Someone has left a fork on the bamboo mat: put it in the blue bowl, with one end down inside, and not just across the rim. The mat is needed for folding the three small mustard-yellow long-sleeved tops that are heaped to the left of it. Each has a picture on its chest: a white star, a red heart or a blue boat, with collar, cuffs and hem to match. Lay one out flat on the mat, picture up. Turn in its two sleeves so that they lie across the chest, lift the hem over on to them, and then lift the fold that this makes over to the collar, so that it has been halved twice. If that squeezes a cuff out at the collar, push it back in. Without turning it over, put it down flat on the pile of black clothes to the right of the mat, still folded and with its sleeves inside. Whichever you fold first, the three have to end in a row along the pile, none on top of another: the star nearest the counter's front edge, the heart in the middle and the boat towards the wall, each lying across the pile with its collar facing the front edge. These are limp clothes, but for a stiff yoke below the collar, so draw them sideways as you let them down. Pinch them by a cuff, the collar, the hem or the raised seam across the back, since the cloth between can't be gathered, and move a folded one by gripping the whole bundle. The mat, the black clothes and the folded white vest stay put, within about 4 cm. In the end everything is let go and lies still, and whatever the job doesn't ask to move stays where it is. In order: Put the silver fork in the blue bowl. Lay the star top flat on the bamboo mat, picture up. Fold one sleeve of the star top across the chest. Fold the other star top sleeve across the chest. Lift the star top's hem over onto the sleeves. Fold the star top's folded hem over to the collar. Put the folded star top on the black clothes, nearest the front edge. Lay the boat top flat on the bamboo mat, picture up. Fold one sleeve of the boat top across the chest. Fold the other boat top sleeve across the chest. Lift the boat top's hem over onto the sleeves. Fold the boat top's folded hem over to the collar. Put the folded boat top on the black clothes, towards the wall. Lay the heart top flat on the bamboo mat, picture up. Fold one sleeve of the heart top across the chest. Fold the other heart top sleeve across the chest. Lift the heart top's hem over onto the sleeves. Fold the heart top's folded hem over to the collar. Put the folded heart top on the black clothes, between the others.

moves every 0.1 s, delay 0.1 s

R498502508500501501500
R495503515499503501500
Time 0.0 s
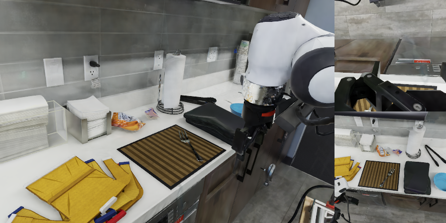C525 R566587383514598515428521434089e662491323

R489507534498506503491
R484511551497509504491
R478515572496512504484
R472517585494514504491
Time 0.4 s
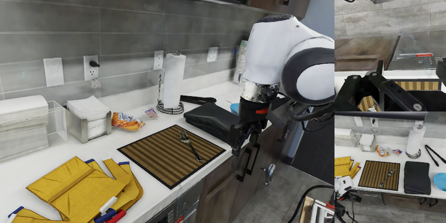C525 R564588391511598514423517439078e658489326

R468519593493514504484
R465521597492514505491
R464526598492514505483
R463530598493515505490
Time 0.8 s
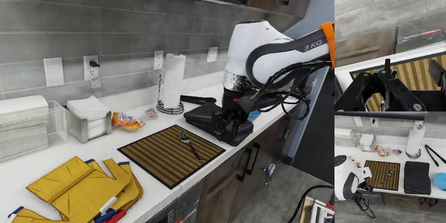C525 R557593415505600507413508451059e640482339

R465537593494513504487
R466542588494510504495
R467547579496506502500
R469551573497503501500
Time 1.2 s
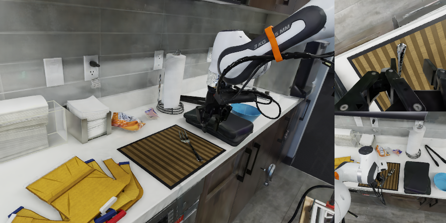C525 R549602440501600502407502463045e623482361

R471552565
R475553560
R480544550
R485534541
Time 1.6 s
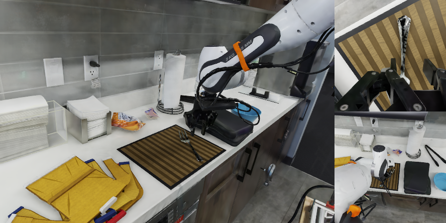C525 R543617456500600499406500467045e611489379

R490519529
R493507520
R496500514
R498497511
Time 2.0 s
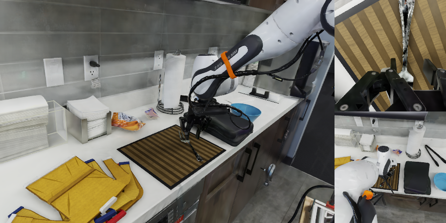C525 R540625462500600499406500467045e605494387

R500497509
R500498508
R501499507
R501500505
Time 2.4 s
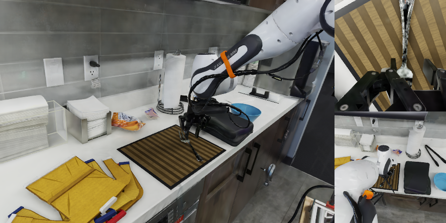C525 R539624464500600500406500466045e605494387

R501501503
hold
hold
hold
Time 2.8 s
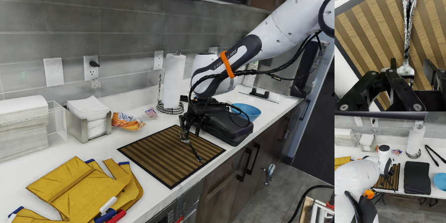C525 R539624465500600500406500465045e605495388

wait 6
R501507497
R501515497
R501521496
R500526496
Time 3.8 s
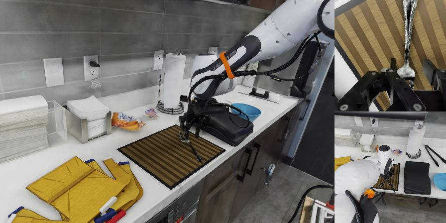C525 R540626465501600499406501465045e604495389

R499525498
R498523499
R498521499
R498519500
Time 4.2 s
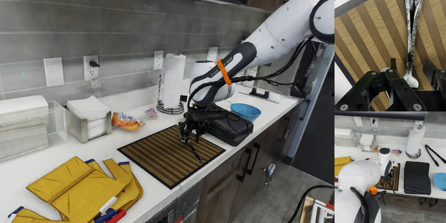C525 R540632464502600498407501465045e603497391

R498513500
R498508500
R498504500
R498502501
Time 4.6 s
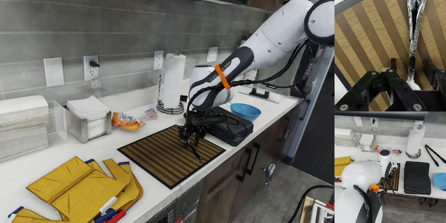C525 R540636464502600498407501464045e601499393

hold
R500502498
R501501498500501501460
R501500498500501500460
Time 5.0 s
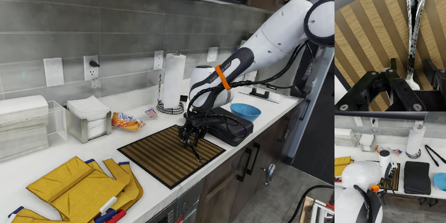C525 R539636464500600500407500464044e601499393

R501500499500501500460
R503501499499501500468
R504501499499501500477
R504501499499501500486
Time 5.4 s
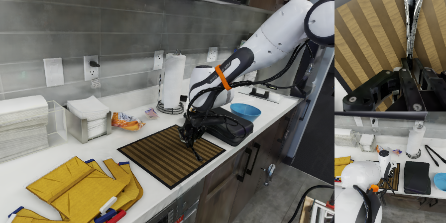C525 R539636464500600500407500464013e601499393

R504501498499501500490
R503501498499501500490
R503501498499501500490
R503501498
R503501498
R502501498
R502501498
R501501498
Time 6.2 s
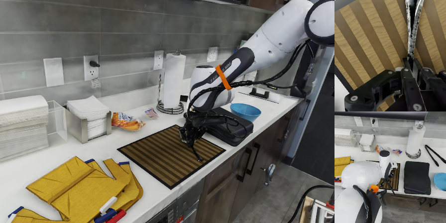C525 R540636464500600500406500465010e602499392

R500501498
R500501498
R500501498
R500501498
R500501498
R500501498
R500501498
R500501498
R500501498
R500501498
R500501498
R500501498
R500491498
R500480498
R505462504
R507443512
R516433528
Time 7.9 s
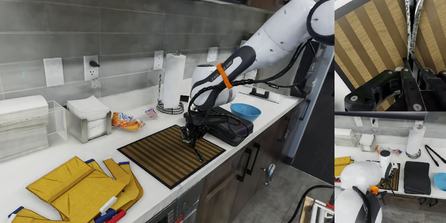C525 R542634464501600498406500466010e603497391

R524429541501497501490
R535435556502497501490
R541442566501497501491
R545454574501496501490
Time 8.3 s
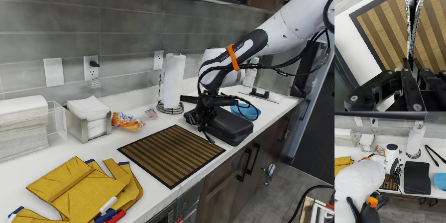C525 R552618474501600498406501467010e609493389

R546462578501495501491
R546473581501493501491
R545482583501492501491
R544490586501491501490
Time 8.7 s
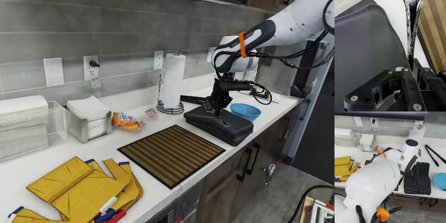C525 R570608493501600498407501464010e614494393

R544493588501490501491
R544495590501490501491
R545494591501490501491
R545494593507491504491
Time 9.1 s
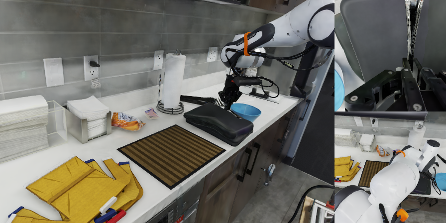C525 R588608514501600498409500458010e617502404

R545494594513493507491
R547494594521495511491
R547493594527496513491
R542496586529497514491
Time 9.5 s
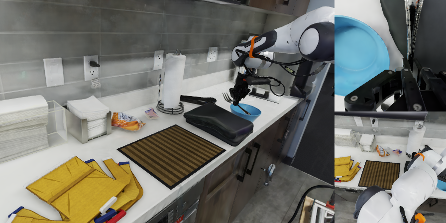C525 R605609537494599509411499454010e623512415

R537498578529497514491
R524505562523497510491
R514511549518497507491
R503517537512497504490
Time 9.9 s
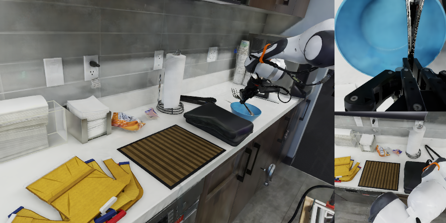C525 R619613555481593531411498454011e632517420

R496522531509497502490
R493523525507498501490
R493524522506498500490
R494516519505498500490
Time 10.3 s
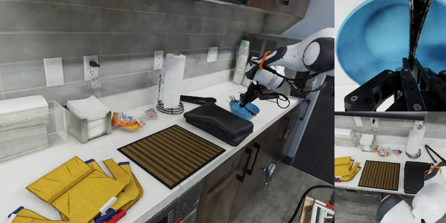C525 R621620559479591536412498453011e634522423

R494509517504497500490
R495509513503497500525
R495509513503497500525
R495509512503498500525
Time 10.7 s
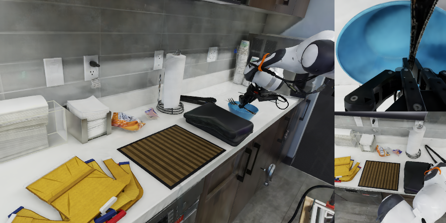C525 R621621560479591537412499453012e634524424

R495505513503498500522
R495496515504498500514
R497488514504499500505
R498486509
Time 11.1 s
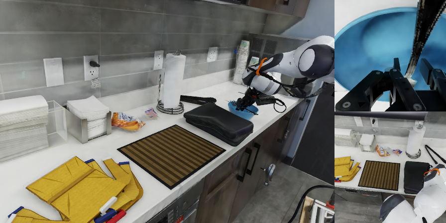C525 R620626561479590537412499452036e634528426

R499489504
R499495500
R499499497
R500500496
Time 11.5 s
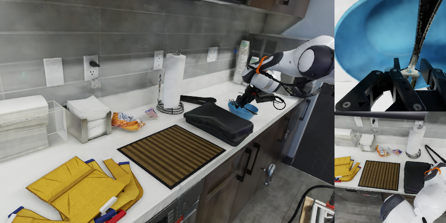C525 R619623564478589540412500452036e634528426

R500500496
R500500496
R500500496
R500500496
R500500496
R500500496
R500500497
R500499497
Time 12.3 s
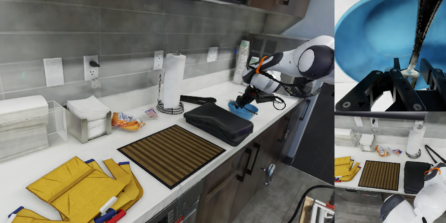C525 R619623564478589539413500452036e634528426

R500499498
hold
hold
hold
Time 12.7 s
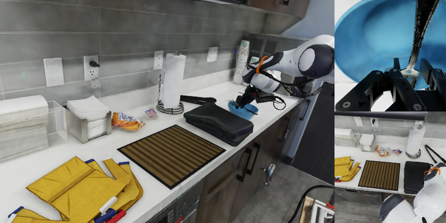C525 R619623563478589539413500451036e634528426

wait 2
R502490499
R503479497
R503462490
R502450482
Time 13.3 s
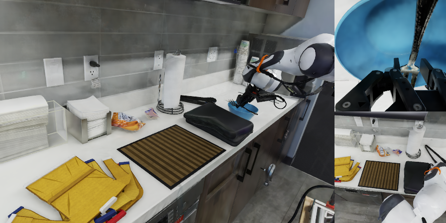C525 R620620563479589540412501452036e634525425

R492452468498494499500
R484458456497488497500
R468474440497480495500
R455487428497474493500
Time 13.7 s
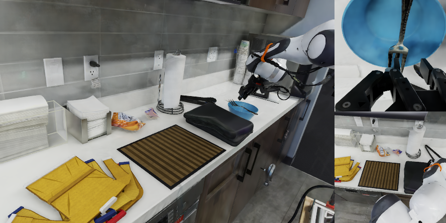C525 R617607558478589540415503447036e633515418

R443496416498468492500
R438499409498465490500
R438498406500463489500
R439496406501463488500
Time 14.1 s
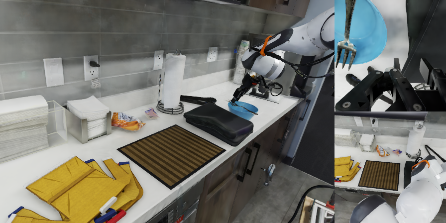C525 R599605536473592529435505424036e631503407

R441495408502463487500
R441495409502463487500
R441495411503462487500
R441495413503462488500
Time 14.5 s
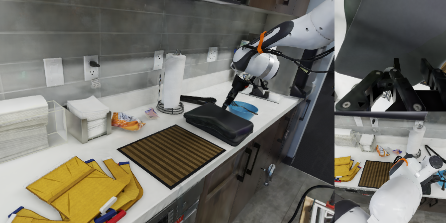C525 R578605508473594519468510406036e627493394

R441494414502462488500
R442494416502462488500
R442493417502462488500
R441493418502462488500
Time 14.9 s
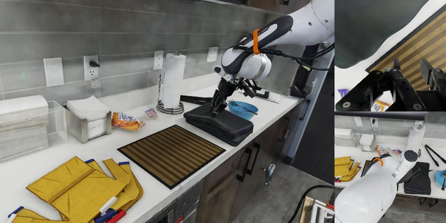C525 R558605482476597510505512401036e622487382

R441493419502462488500
R440493420502462488500
R439493422502462488495
R438494424502462488495
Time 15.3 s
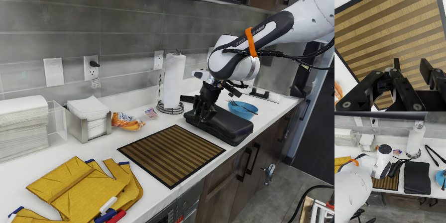C525 R539604455484599503542510410035e618485373

R437496425502462489500
R435498427502462489500
R433501430501465491500
R429505433500469492500
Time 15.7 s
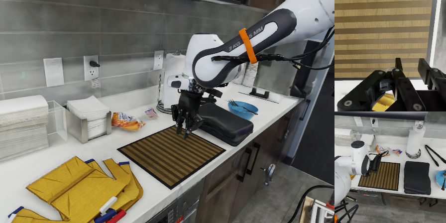C525 R522605427495600501573504432031e614485369

R428511436499479495500
R427515439499489497500
R426519440499496499500
R426521439
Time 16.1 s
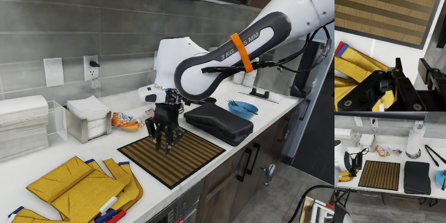C525 R505608404500600501587500450031e606487371

R425524438
R424525438
R429524446
R435523454
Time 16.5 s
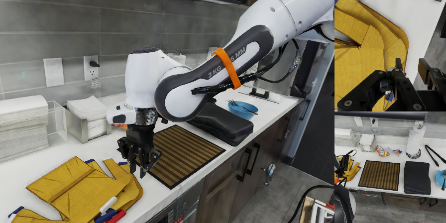C525 R488614382500600500588500452031e595494375

R447518471
R457513484
R468506497501503500500
R476501505502503500500
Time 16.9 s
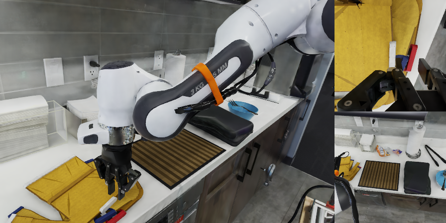C525 R477620369501600498588499452031e585501377

R481498509502503500500
R484497509502502501500
R485497508
R486498507
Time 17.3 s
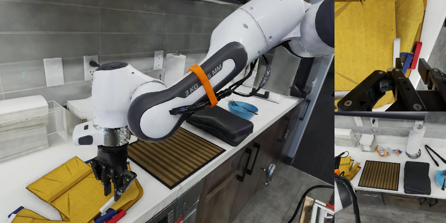C525 R475621369501600498587498451031e583503377

R487498506
R489498503
R492499501
R496499500
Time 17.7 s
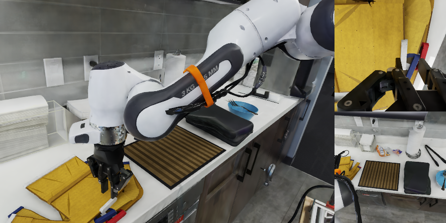C525 R473621371500600500587500450031e581504378

hold
R501498499
R502498499
R502499500
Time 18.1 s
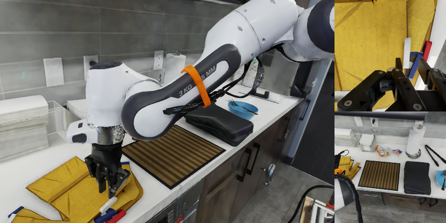C525 R471621370500600500587500450031e581505378

R502499501
R502499501
R502499501
R502499501
R502499501
R502499501
R508496508500502500500
R513493514500504500500
R526487528500508499500
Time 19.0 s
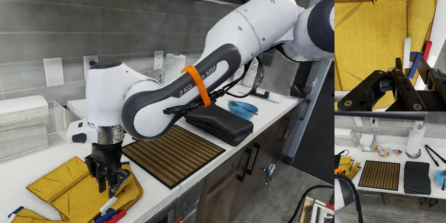C525 R472620371500600500586500449031e581505379

R538481539500512500500
R552474551500516500506
R561469558499519500506
R566468562500520501507
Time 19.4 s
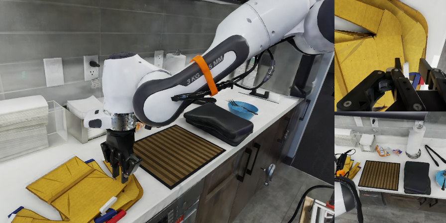C525 R480616385501600500579499439035e588500380

R568470563500519501500
R570475565500521503500
R570479567500523504500
R571485570500527506500
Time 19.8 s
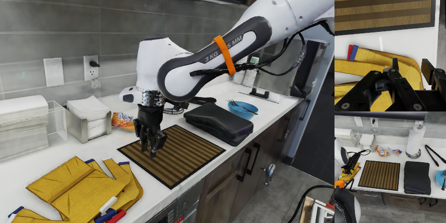C525 R499608406503600500563499423040e601491377

R571488573501530507500
R570493573502531508500
R569495574502532508500
R567497573502533508500
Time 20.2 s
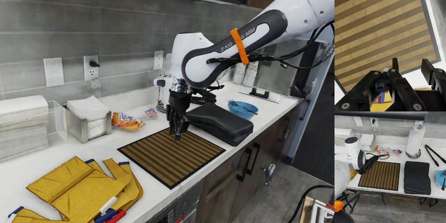C525 R520605430499600501537501407040e611486373

R565498573502534508500
R564499574502534508500
R562499574502534509500
R561499575502535509500
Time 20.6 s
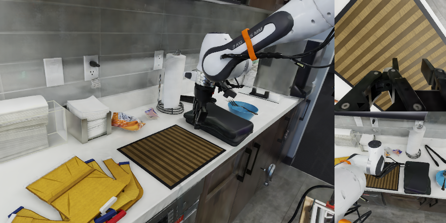C525 R541604455495600504504504400040e617485373

R560500577502535509500
R559501578502535508500
R556502582501535508500
R554504585501535509500
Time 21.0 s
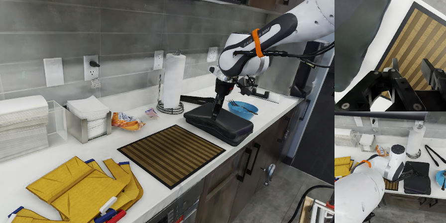C525 R564603477492599509469506405040e621486378

R554505588501534509500
R554506591502534509500
R555506592502535508500
R555508593502535508500
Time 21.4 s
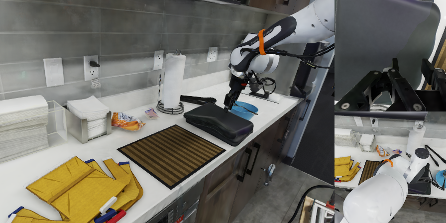C525 R584603500491599513438505422040e624490388

R554510593502534508500
R551513587501525507500
R547515582500517506500
R544516577500509504500
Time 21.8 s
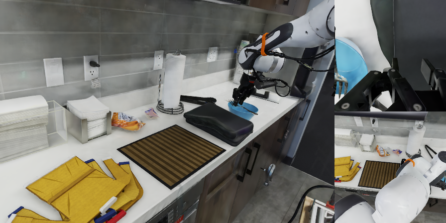C525 R603604523491598519417503444040e626497401

R542517576500505503500
R540518573500502503500
R538519570
R530517559500498503500
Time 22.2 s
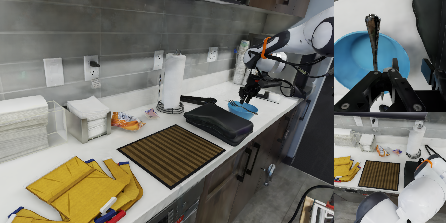C525 R618607541492598519413502451040e630509413

R521515549501497503500
R509510535501497503500
R500506524501497502500
R495503516501497502500
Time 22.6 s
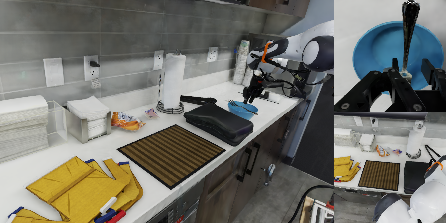C525 R626611552491598518412501452040e633521422

R494501511501497502500
R494501509501497502500
R494502507501497502500
R495503506501497502500
